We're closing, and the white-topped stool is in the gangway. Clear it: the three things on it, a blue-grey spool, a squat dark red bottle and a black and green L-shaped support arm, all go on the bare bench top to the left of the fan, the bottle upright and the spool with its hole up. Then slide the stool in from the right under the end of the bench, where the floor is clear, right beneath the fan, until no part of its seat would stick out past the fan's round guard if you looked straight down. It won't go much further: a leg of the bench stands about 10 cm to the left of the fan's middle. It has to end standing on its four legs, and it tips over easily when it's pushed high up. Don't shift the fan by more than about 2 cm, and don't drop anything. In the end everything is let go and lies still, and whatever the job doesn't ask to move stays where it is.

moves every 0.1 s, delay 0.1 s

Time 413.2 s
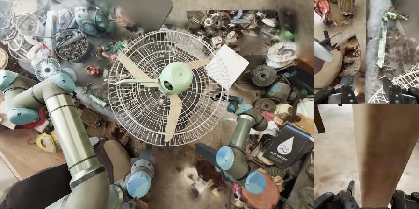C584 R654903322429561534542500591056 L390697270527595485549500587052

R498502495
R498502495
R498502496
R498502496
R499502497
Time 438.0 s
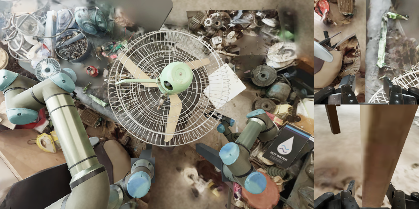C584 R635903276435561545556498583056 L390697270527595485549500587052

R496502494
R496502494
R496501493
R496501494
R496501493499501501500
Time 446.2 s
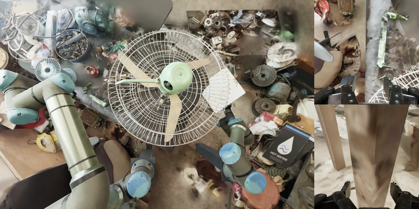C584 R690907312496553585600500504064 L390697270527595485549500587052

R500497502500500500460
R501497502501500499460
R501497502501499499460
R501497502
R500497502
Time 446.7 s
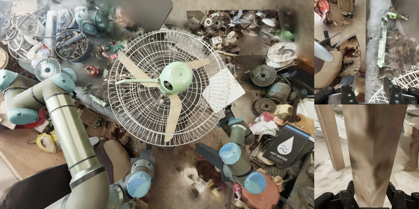C584 R690907312497553584600500504057 L390697270527595485549500587052

R501497502
R501497502
R501497502
R501497503
R501497503
R501497503
R501497502
R501497502
R501497502
R498496504
R496494507
R492495511500498500490
R490497512500497500490
R490499510
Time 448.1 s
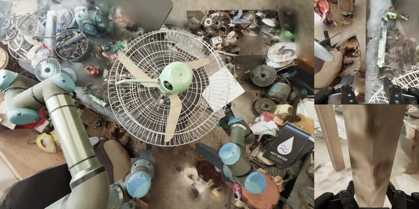C584 R689905314496553585600499505057 L390697270527595485549500587052

R490499510500498500490
R487501509500498500490
R485500511500497500490
R488500509
R487501507499497501490
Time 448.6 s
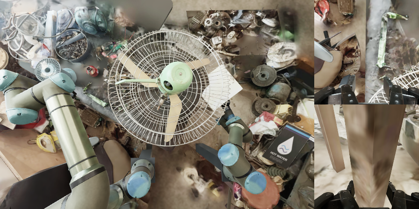C584 R684905319493553584600499509057 L390697270527595485549500587052

R486500507
R483500508500497500490
R500500500500500500490
R500500500
R514503489
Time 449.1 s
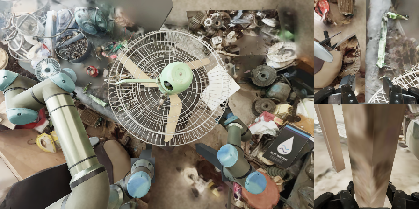C584 R681905321491553584599499511057 L390697270527595485549500587052

R513498493
R515498495
R516498495
R516498495
R513499496
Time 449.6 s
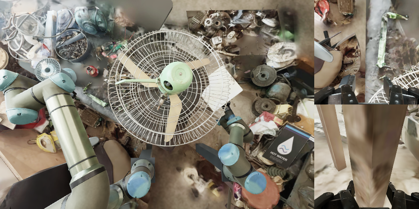C584 R685906317491554584599500511057 L390697270527595485549500587052

R509499499
R505499501
R504499501
R504499500
R504499500
R503497501
R501496501
R500494502500501499490
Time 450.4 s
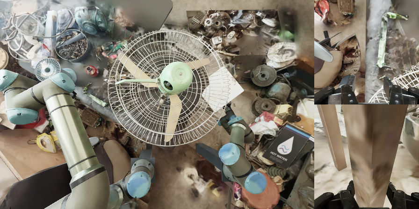C584 R687906316491554584599500511057 L390697270527595485549500587052

R498493504500500498490
R496493505
R494495505499499499490
R492497504
R490498504
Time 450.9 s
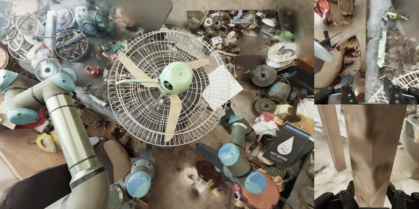C584 R686904317492555583599498511057 L390697270527595485549500587052

R490499504
R489499504
R490500504
R489500504500499500490
R489501504
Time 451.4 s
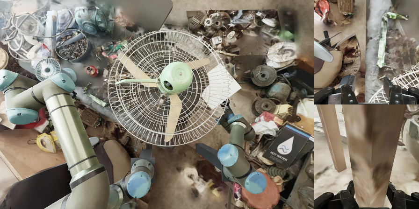C584 R682903319492555583599498511057 L390697270527595485549500587052

R488501503
R489500503
R488500502500499500490
R488501502
R488501503
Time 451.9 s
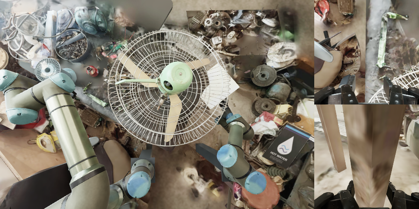C584 R678903321491555583599498512057 L390697270527595485549500587052

R489501503
R488501503500499500490
R489500503
R488501502
R488501502
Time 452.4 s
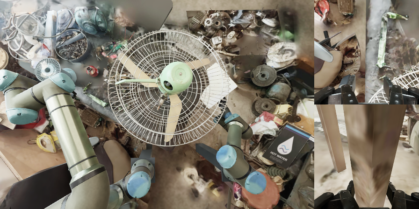C584 R674903322490555583599498513057 L390697270527595485549500587052

R488501502499499500490
R488500502
R488500502
R489499503
R490499503
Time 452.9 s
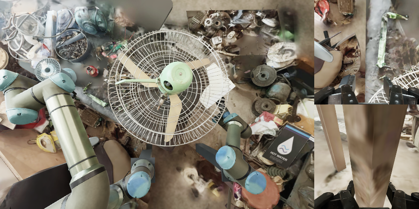C584 R669903323490556583599498514057 L390697270527595485549500587052

R490500502
R489500502
R488500501
R488500501
R488501501
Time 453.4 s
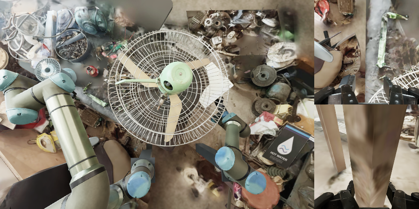C584 R665903324490555583599498514057 L390697270527595485549500587052

R488501501
R488501501
R488500500
R488500500
R488501499
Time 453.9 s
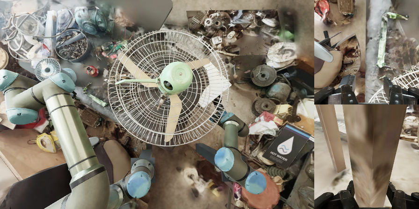C584 R660903325490555583599498514057 L390697270527595485549500587052

R489500501
R489500500
R488500499
R488501499
R488501499
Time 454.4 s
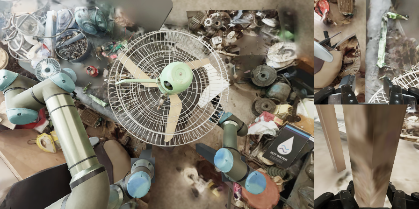C584 R656903325490555583599498514057 L390697270527595485549500587052

R488501499
R488500498
R487501498
R488501498
R489500499500501500490
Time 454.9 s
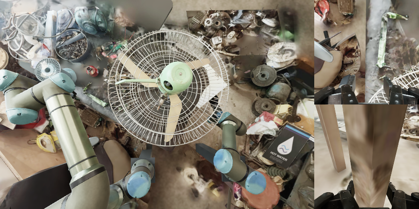C584 R652903324490555583599498514057 L390697270527595485549500587052

R488500498
R488500499
R489501499
R489501499
R488501498500501500490
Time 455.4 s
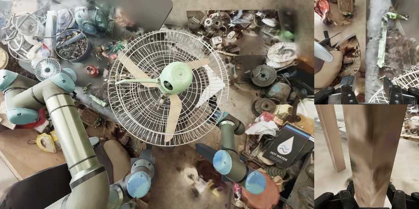C584 R648903324491555583599498512057 L390697270527595485549500587052

R488500498
R488500498
R489501498
R488500499
R489500498500501500490
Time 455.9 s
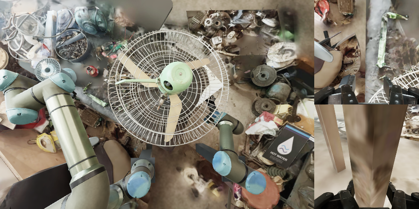C584 R643903324492556583599498511057 L390697270527595485549500587052

R488500498
R489500498
R489501499
R488501498
R488501498500501500490
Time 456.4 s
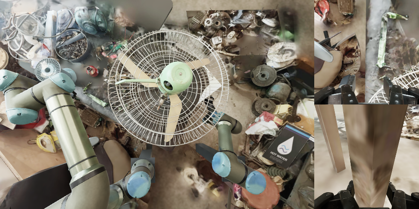C584 R639903323493556583599498510057 L390697270527595485549500587052

R489500498
R492500499
R493500499
R493500499
R492500499
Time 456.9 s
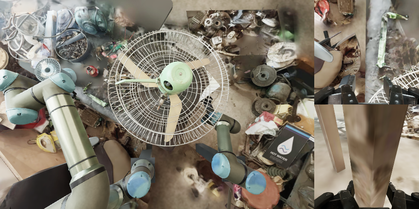C584 R636903323494556583600498509057 L390697270527595485549500587052

R493500499
R493500499500501500490
R493501499
R493501498
R494501499
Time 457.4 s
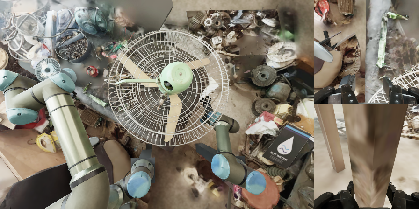C584 R633903323495556583600497508057 L390697270527595485549500587052

R494500498
R495500499
R496500499
R496500500
R496500500
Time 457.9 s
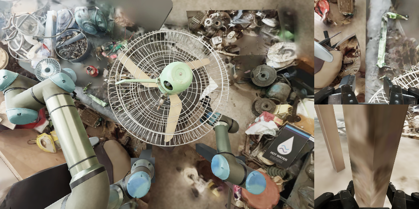C584 R632903322495556583600498508057 L390697270527595485549500587052

R496500500
R496500499
R496500499
R496500499
R496500500
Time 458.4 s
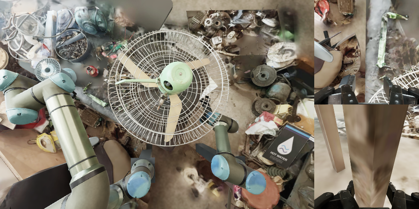C584 R631903322495556583600498508057 L390697270527595485549500587052

R496500500
R495500499500501500490
R495500499
R497500499
hold
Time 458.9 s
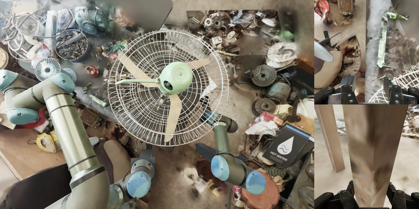C584 R629903322496556583600497507057 L390697270527595485549500587052

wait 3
R498500500
R498500501
R496500502
R495500504500498500490
R494500505
R493501505
R492500505500498500490
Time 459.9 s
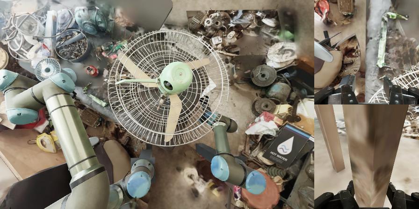C584 R628903324494556583600497509057 L390697270527595485549500587052

R491500505
R490500503
R489499504
R490500500
R489500499
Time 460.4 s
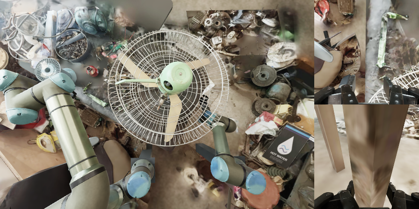C584 R624903326493556583599497510057 L390697270527595485549500587052

R490500496500501500490
R489501496
R489500496
R489500497500501500490
R490500496
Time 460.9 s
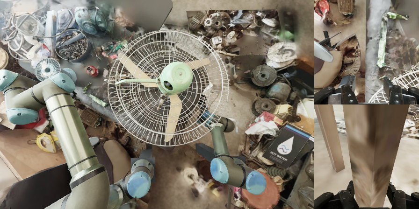C584 R620903324494556583600497509057 L390697270527595485549500587052

R490499498
R490499497501501500490
R489499497
R490499497501502500490
R490500497
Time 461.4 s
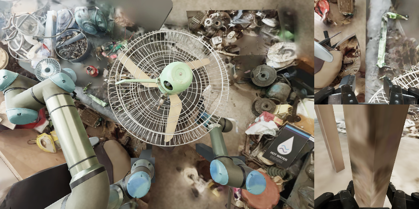C584 R616903323496556583600497507057 L390697270527595485549500587052

R489500497
R490500497500501500490
R490500497
R490500496
R490499497500501500490
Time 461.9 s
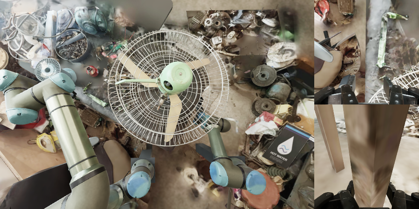C584 R612903321497556583600497505057 L390697270527595485549500587052

R489499497
R489499498500502500490
R490498499
R490498499
R491498499501501500490
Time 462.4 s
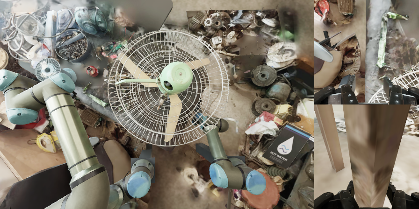C584 R608903320499556583600497503057 L390697270527595485549500587052

R490498499
R490498499501502500490
R493499498
R493499499
R495500498
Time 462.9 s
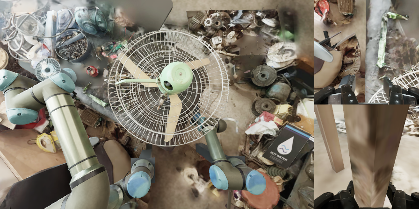C584 R604903319501556583600497501057 L390697270527595485549500587052

R493499498
R494500498500501500490
R494500498
R494499500
R495499500
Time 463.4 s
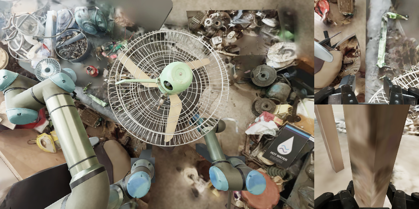C584 R602903318502556583600497499057 L390697270527595485549500587052

R496499500
R497499500
R496498500
R496498500500501500490
R496499500
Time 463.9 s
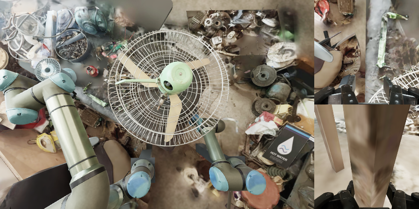C584 R601903317502556583600497499057 L390697270527595485549500587052

R496499501
R497498502
R497498500
R497499500
R496498501
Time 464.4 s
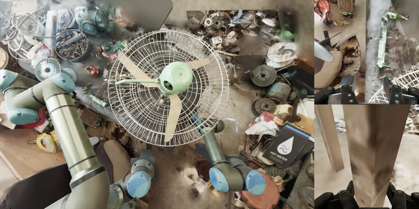C584 R599903317503556583600497498057 L390697270527595485549500587052

R496498501
R497499500501501500490
R497498501
R497498501
R498499500
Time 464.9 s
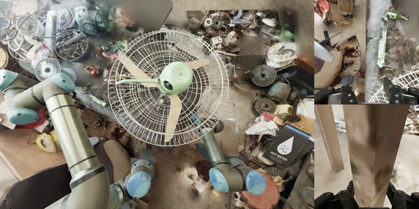C584 R598903317504556583600497497057 L390697270527595485549500587052

R498498501
R498498501
hold
R499498501
R499498501
R499498501
R499498502
R499498502
R499498502
R499498502
R499498502
R499498501
R499498501
R500500501
R501501502
R502502502500500500530
R502502500500500500530
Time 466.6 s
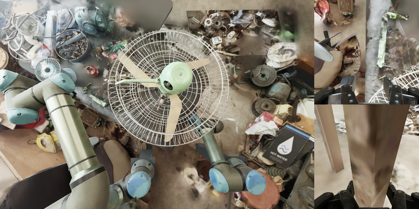C584 R598903317503555583600498498057 L390697270527595485549500587052

R502502499500500500530
R502502499500501499524
R502503491499500500512
R501503485499499500500
R500502473499496501500
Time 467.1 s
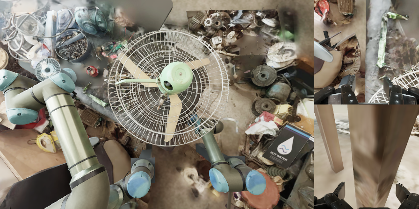C584 R598903316503555583600497498087 L390697270527595485549500587052

R500500470499496501500
R506501469499494501500
R511500475499492501500
R524499486500488500500
R532499491499486500500
